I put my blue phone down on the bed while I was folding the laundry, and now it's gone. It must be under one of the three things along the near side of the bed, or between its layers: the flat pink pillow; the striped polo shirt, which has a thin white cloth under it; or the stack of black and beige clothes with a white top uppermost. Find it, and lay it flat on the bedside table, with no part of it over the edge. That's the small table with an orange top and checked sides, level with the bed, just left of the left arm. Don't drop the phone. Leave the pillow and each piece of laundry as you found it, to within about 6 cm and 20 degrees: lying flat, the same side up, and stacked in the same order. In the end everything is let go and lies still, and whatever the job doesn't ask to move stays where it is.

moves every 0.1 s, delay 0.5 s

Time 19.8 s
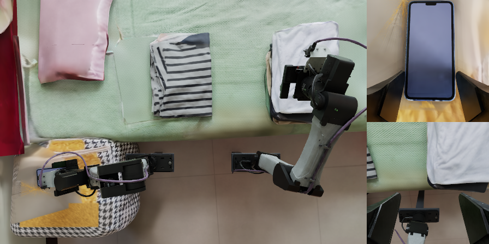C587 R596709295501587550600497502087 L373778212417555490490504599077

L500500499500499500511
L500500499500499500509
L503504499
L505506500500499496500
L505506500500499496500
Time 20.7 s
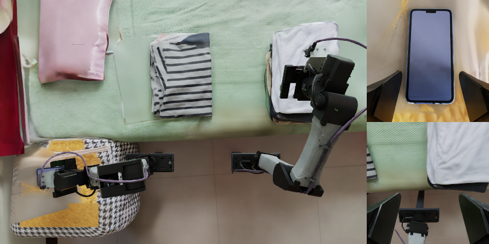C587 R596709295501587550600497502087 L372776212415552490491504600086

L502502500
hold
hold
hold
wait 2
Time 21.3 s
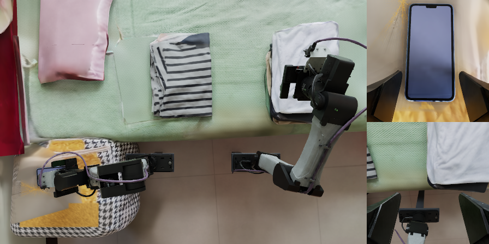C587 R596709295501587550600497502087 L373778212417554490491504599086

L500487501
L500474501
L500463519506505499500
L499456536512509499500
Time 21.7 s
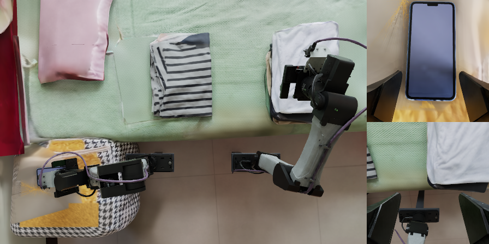C587 R596709295501587550600497502087 L373778212417555489490504599086

L504465563520516493500
L511476584526521487500
L516484596531524482500
L519485600532524480500
L520488601533523477500
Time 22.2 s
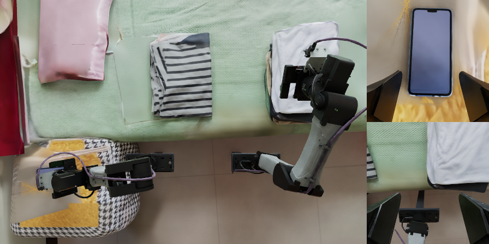C587 R596709295501587550600497502087 L373771213417555490490502599086

L520494602532522474500
L522502601531522470500
L523504600529521468500
L522506599527520467500
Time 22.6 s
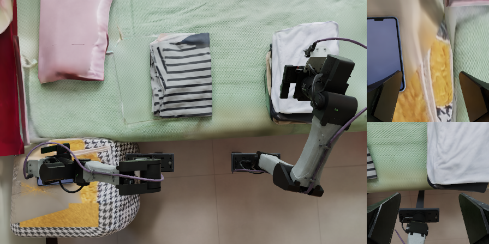C587 R596709295501587550600497502087 L373761236422560517507481598086

L521507598525520466500
L521509593522519465500
L522510588520518464500
L521508570516515469500
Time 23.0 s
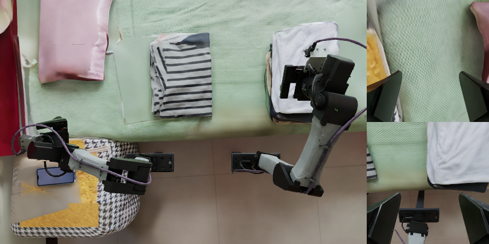C587 R596709295501587550600497502087 L375761266444567550520453586086

L521505553513512474500
L519500529509508482500
L515497515506506487500
L512497507505505491500
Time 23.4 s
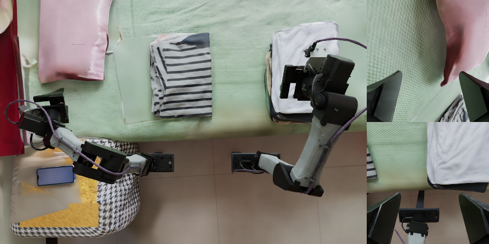C587 R596709295501587550600497502087 L378767297476567570516431571086

L510498506504505493500
L510501505503505494500
L510501505503505494500
L509501504502504495500
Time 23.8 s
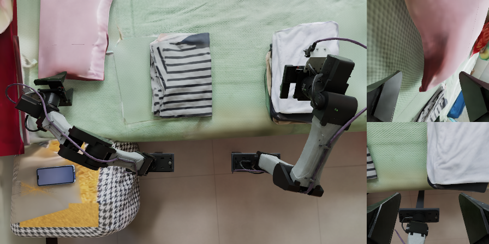C587 R596709295501587550600497502087 L381771312495563577507423563086

L507500503502503496500
L505499502
L502499501
hold
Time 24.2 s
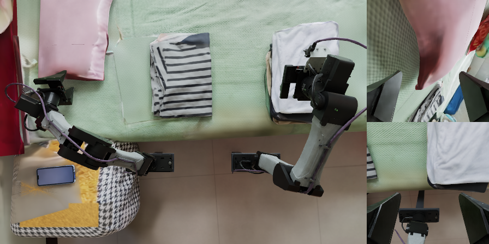C587 R596709295501587550600497502087 L382770313498562578505422562086

hold
hold
L497506509
L495512517499501501500
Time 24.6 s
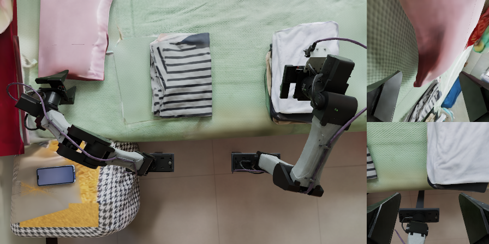C587 R596709295501587550600497502087 L384770314503560580503420560086

L494515522
L494514523
L492510519500499503500
L488507519501498505500
L487504513501497506460
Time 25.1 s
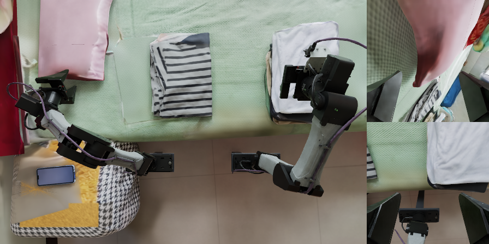C587 R596709295501587550600497502087 L384771316504560580503420560086

L487502507501497506460
L487500503500497506460
L488501502500497506460
L488500502500497506460
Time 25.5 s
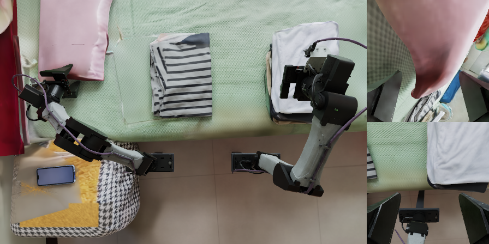C587 R596709295501587550600497502087 L386776322510561579502421561086

L488500502500497506460
L488493497500497506490
L488485492500497506490
L489477488500497506490
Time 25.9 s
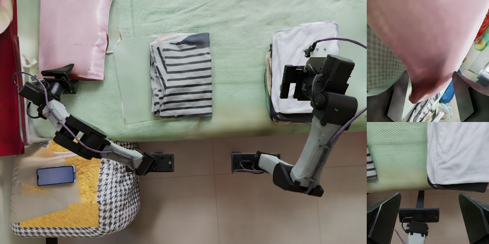C587 R596709295501587550600497502087 L386776324510560579502420560065

L492471486500498506490
L492471486500498506490
L492472486500498506490
L492473487500498505490
L493473488501498505490
L493474488501499505490
L493474488501499505490
L494476490501499504490
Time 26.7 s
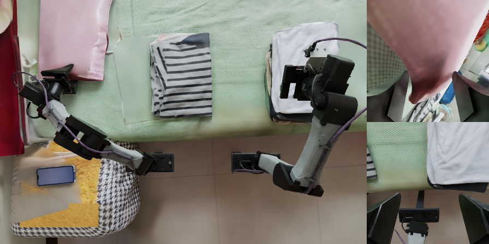C587 R596709295501587550600497502087 L386776324509561579502421561065

L497480494502500503460
L501486500503501501460
L504491504503502500460
L504494505503502500460
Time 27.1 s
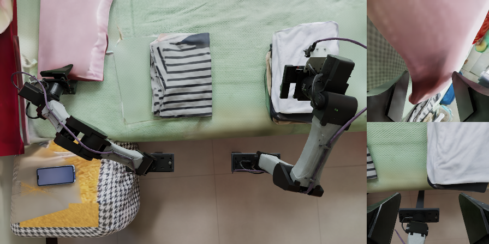C587 R596709295501587550600497502087 L385775323508562578503421562064

L503494505503502500460
L503494505503502500490
L503494505503502500490
L503494505503502500490
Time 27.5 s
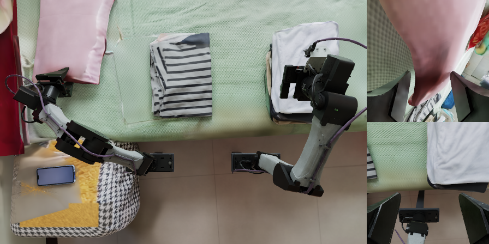C587 R596709295501587550600497502087 L383771319504563578504422563059

L503494505503502500490
L502494504503502500490
L502494503503501500490
L501495503
L501496503
L500498502
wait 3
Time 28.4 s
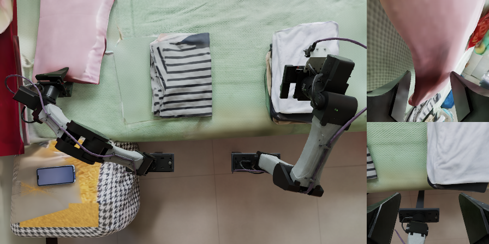C587 R596709295501587550600497502087 L383770320504562578504422562059

hold
L500501489
L500501476500498501490
L502502458499497501490
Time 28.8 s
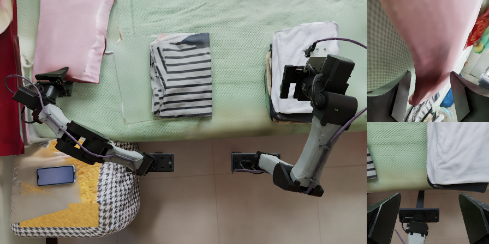C587 R596709295501587550600497502087 L383769320505561579503421561059

L501505442498495501490
L499507433497494501490
L500511431496494500490
L504514432496495498490
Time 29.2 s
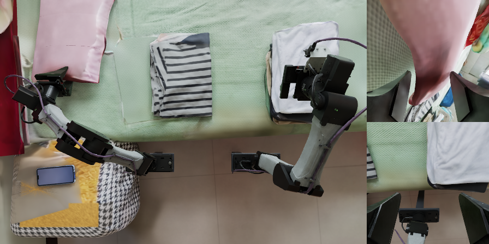C587 R596709295501587550600497502087 L383768320505560580504420560058

L509516432495495496490
L512520439495496495490
L514523447495497494490
L515533465495499493490
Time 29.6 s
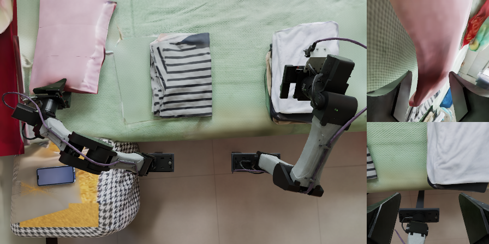C587 R596709295501587550600497502087 L382765305499557582503418557055

L517541478495500492490
L517537487495501492490
L515533490495501492490
L514531491495501492527
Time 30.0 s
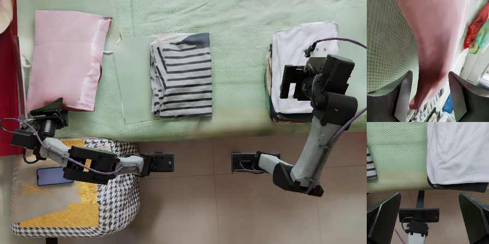C587 R596709295501587550600497502087 L379765287492556582502418557054

L514531491495501492527
L514532491495500492524
L514534490493499490500
L512528482493498489500
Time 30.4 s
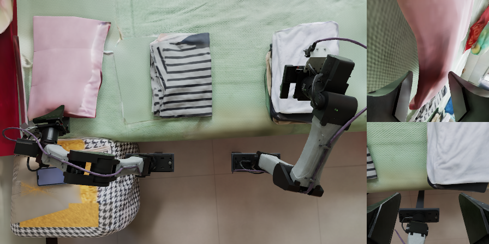C587 R596709295501587550600497502087 L380768282490556582502418557053

L511521475493498489500
L512512463493498489506
L514503456493498488506
L515487460493499488500
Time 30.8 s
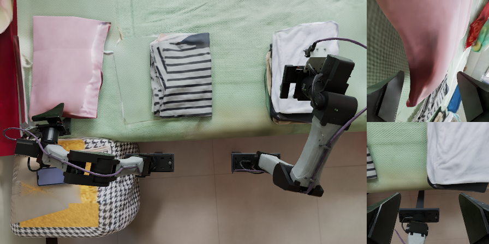C587 R596709295501587550600497502087 L380768282491555583506417555080

L518475467494500488500
L522474478494501488500
L524478485494501487500
L524493490494501485500
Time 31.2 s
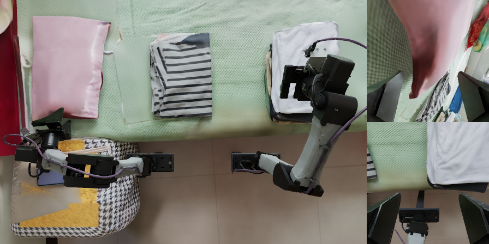C587 R596709295501587550600497502087 L379768275489554583506417555084

L522505492494500485500
L520512492494499485500
L518513492494499486500
L516513492494498487500
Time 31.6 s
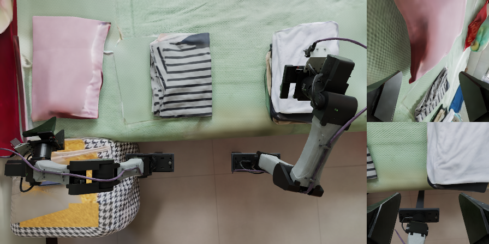C587 R596709295501587550600497502087 L377757267487554583508417556086

L515513492494498487500
L514512493494498488500
L513512494494499490500
L510511496495499491500
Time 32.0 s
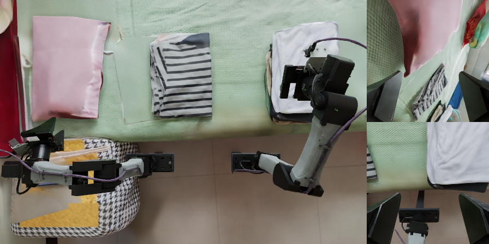C587 R596709295501587550600497502087 L379753267489555583508417556086

L508509497497499493500
L505506498498500495500
L503505499499500497500
L501504500
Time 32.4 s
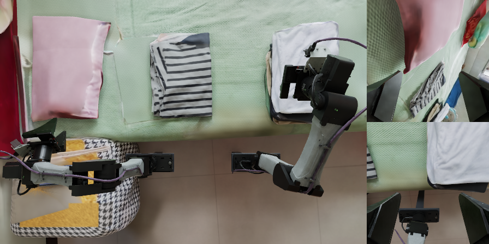C587 R596709295501587550600497502087 L381754265491556582504418557086

L499503500
L499503501
L499503501
L499502501
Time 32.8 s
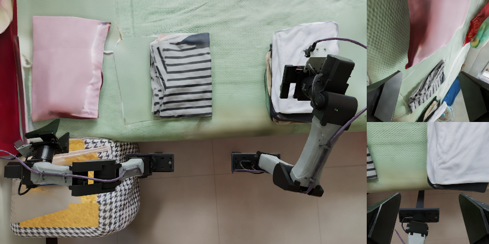C587 R596709295501587550600497502087 L383756264494560580499420560086

hold
hold
hold
hold
hold
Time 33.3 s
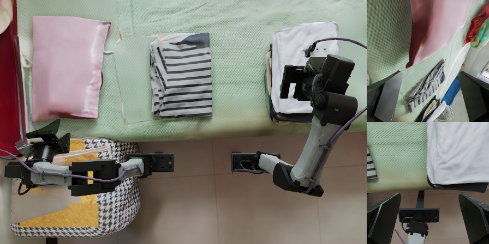C587 R596709295501587550600497502087 L383756264495560579498420560086

hold
hold
hold
hold
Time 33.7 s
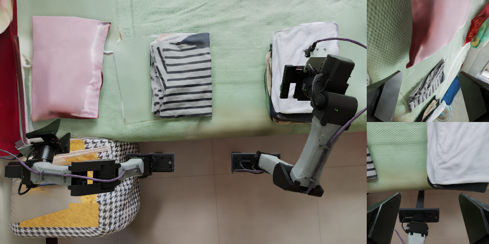C587 R596709295501587550600497502087 L383757264495560579498420560086

hold
hold
hold
hold
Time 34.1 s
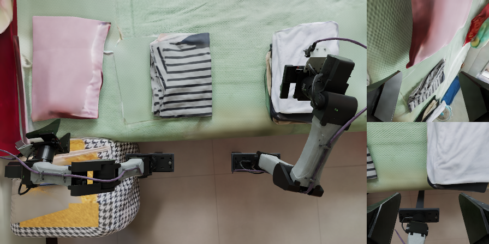C587 R596709295501587550600497502087 L383757264495560579498420560086

hold
hold
hold
hold
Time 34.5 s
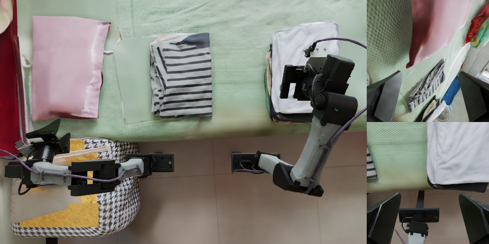C587 R596709295501587550600497502087 L383757264495560579498420560086

done
